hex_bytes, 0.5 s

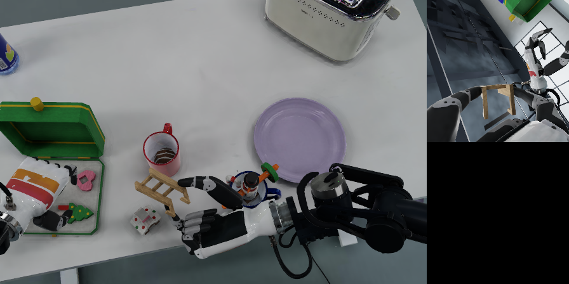R -63 723 196, -84 -25 49, -53 62 -59, 40, tips -8 100 205, -9 163 210, -16 119 145, -37 124 145, -55 128 144. L -263 808 215, 16 99 4, 19 -7 98, 49, tips -16 110 186, -12 185 187, 1 134 131, 21 141 129, 39 150 128. Camera 948, 0 93 37, 100 0 0

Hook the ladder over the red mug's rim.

7997B082F7655224A8FFF80080080080080080080080080080080080080080080091D7AF90082E7B26B484F800800800800800800800800800800800800800800800
